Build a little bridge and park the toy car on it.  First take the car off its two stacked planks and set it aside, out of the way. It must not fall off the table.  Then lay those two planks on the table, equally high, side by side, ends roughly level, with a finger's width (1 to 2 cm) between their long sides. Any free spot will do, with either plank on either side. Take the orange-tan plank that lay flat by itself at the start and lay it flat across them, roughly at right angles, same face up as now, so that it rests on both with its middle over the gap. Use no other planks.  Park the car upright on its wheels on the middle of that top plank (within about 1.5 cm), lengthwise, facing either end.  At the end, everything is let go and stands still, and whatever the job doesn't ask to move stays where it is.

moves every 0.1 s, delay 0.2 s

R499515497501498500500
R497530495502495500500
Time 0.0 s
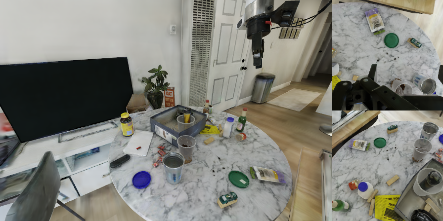C526 R588525383505594467440476423088e660453313

R490552483504488501467
R484567471507482502467
R479573459509477502469
R478572450511474503479
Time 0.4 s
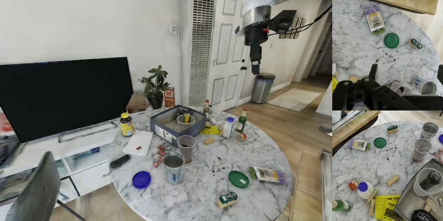C526 R584536379506595468446476419077e659453313

R478567446511473504488
R479564445511473505500
R479562447511473506500
R479563448511473507500
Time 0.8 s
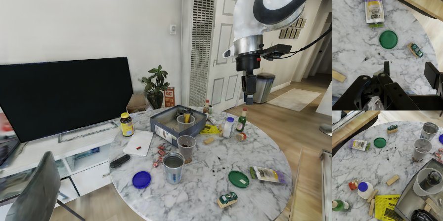C526 R575558363511597478469482407055e659453311

R479564450510473507500
R478566451509474507500
R477571454508474507500
R476574457507475507500
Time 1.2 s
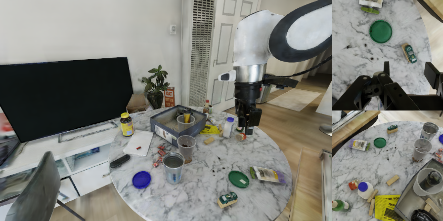C526 R567577346509599489495490401055e656453311

R477580462506476506500
R478584465505477505500
R482583474503482504500
R485581480501486503500
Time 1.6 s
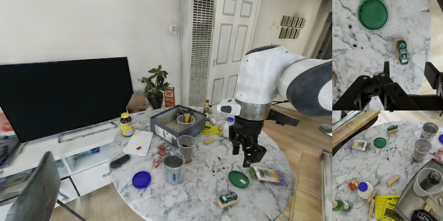C526 R561599333503600498520498402055e642454315

R488568487500492502500
R490556492499496502500
R490535497
R490518500
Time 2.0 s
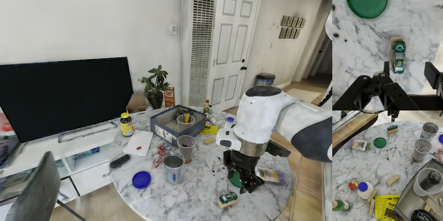C526 R559620328501600500532499405055e624459324

R491506501
R492500502
R493498502
R495498501
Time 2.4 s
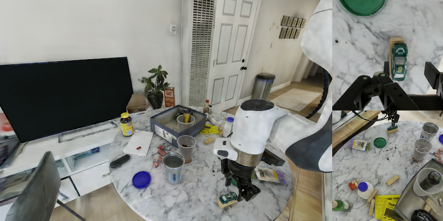C526 R558625327501600499533498406055e617463327

R496499501
R498499501
hold
hold
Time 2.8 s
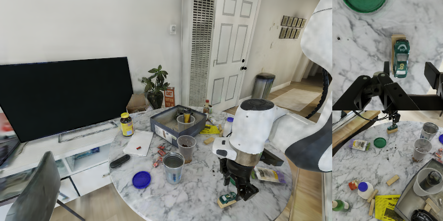C526 R557624328500600499532499405055e616463327

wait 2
R500507500
R499515501
R499522501500501500500
R498528500
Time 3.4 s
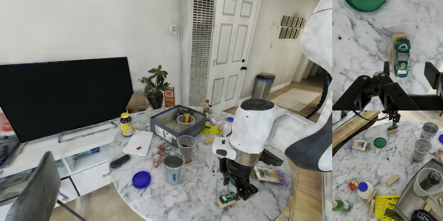C526 R557625328500600500532500405055e615464327

R498527499
R498524499
R498517499
R498510500
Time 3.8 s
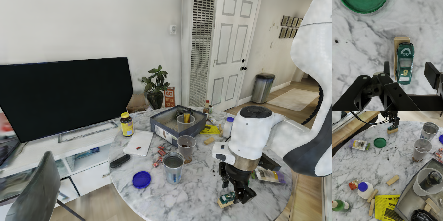C526 R557631328500600500531500405055e610467327

R498505500
R498503500
R499502500
R499502500
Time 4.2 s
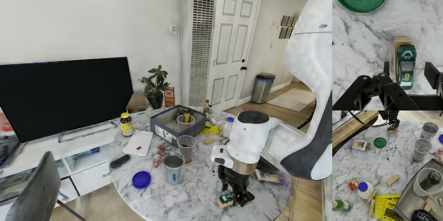C526 R557633328500600500531500405055e607469328

hold
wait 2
R500500500500500500460
R500500500500500500460
R500499500500500500460
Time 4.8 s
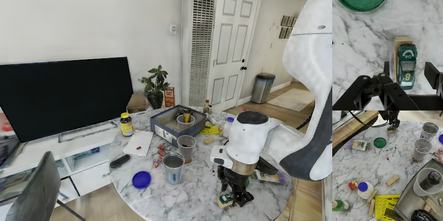C526 R556634328500600500531500405053e607470328

R500499500500500500460
R500499500500500500466
R500499500500500500474
R498488500500503500474
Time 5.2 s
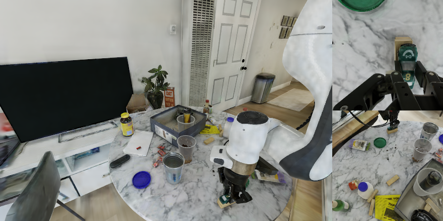C526 R556634328500600500531500405026e607470328

R495478500500506500474
R477477500500520500490
R462479500500533499490
R451489499500540498490
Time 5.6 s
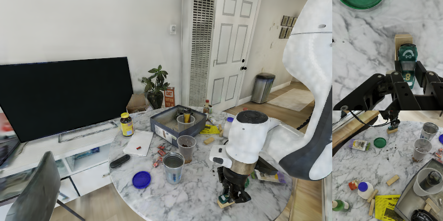C526 R554632328498600500526500403026e607469327

R445500497500542497490
R449512495499540497490
R455522496499537496490
R467531498499530496490
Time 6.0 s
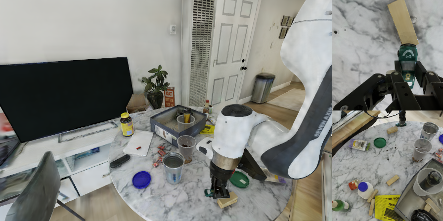C526 R538628328497600501486501401026e605471325

R477534499499524496490
R488532499499515496490
R495528499499509497490
R498518499499505498490
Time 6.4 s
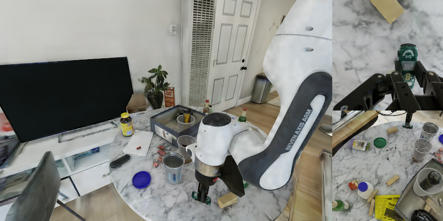C526 R529636328498600501461501408026e597478323

R499510499499503499490
R499504498
R500501498
R500500497
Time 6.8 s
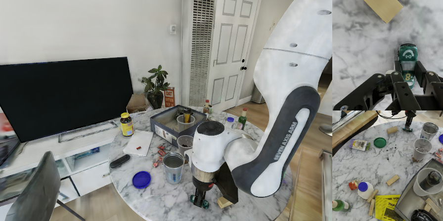C526 R529640329500600502459501409026e593481323

R500500497
R501501498
R501501499
hold
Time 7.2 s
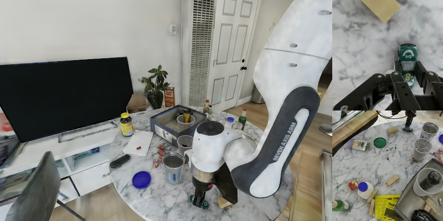C526 R529640328500600501457501410026e593482322

hold
R501500501499498499529
R501500500499499499529
R502488500500501499529
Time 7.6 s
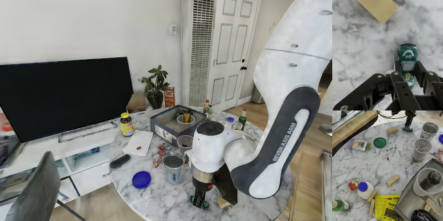C526 R529641328500600501457500410026e593482322

R504475500500504499521
R522468501500518499540
R542463501500532499537
R562467501500542498533
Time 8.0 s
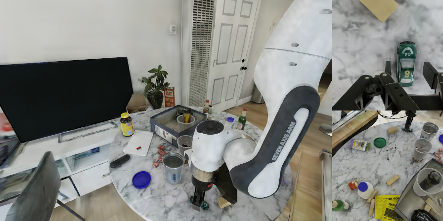C526 R528639328499600500454500411056e595480322

R574472499500547498528
R571482497500545500519
R564490497500542501511
R548498497500533501500
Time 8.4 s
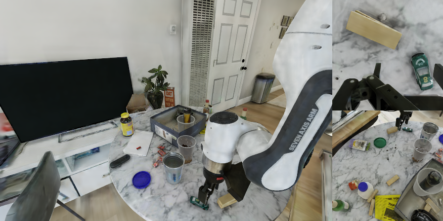C526 R544633330501600500422501438086e601473319

R534504498500526501500
R519502498500516501500
R510499497500510501500
R504498496500506501500
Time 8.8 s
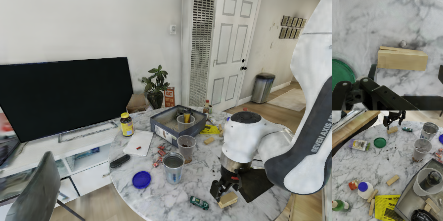C526 R556635330501600500408501461089e604470318

R502497496500504501500
R502497495500503501500
R502497495500503501500
R503497495
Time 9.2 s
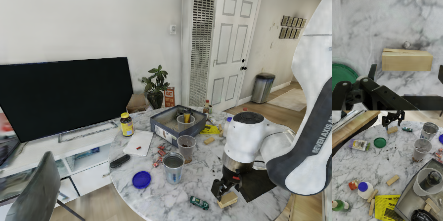C526 R556635330501600500407501464089e604470318

R502497496
R502497498
R501496499
R500496500
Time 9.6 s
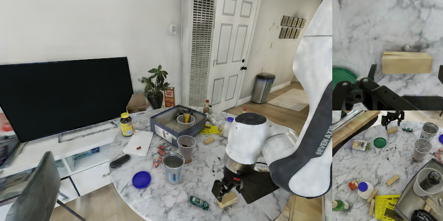C526 R557635329501600500406501466089e604470318

R500497500
hold
hold
hold
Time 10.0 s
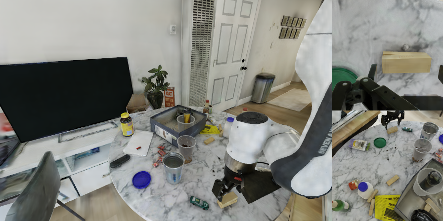C526 R557634329500600500406500466089e605470318

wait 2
R500507500500498499500
R499514499500497499500
R499518500500497499500
R499522501
R497520503
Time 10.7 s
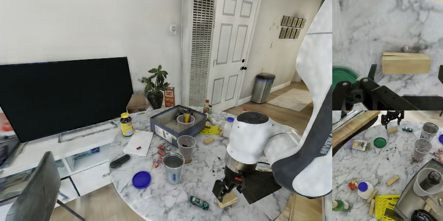C526 R557634328501600500406501465089e605470318

R495516505
R494513505
R494510505
R494509505
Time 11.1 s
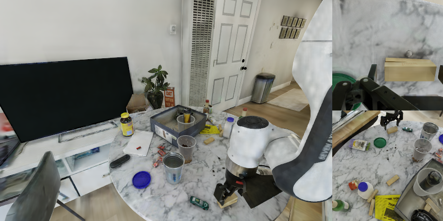C526 R558637328501600500406501465089e603472318

R494509504
R495508504
R497507503
R498504502
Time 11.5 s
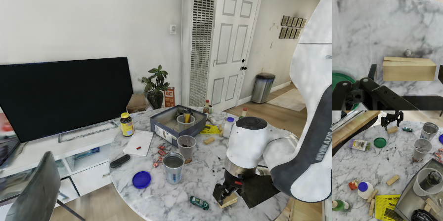C526 R557638329501600500407501464089e601473318

hold
hold
R500498499
R501497499
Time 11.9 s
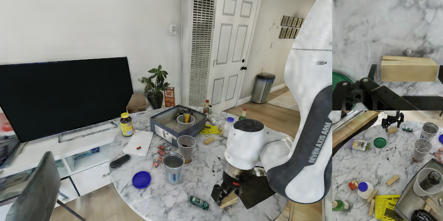C526 R556640329501600500407501463089e600474319

R501498499
R501498500
R501498500
R501498500
R501498500
R501498500
R501498500
R501498500
R501498500
R501498500
R501498500
R502498500
R502499500
R502499500500500500460
R501499500500500500460
R500499500500500500460
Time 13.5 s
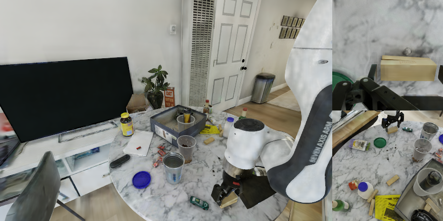C526 R557639329501600500407501463086e600474319

R500500500500500500460
R499491503500500500460
R498482506500501500460
R494486520500503500460
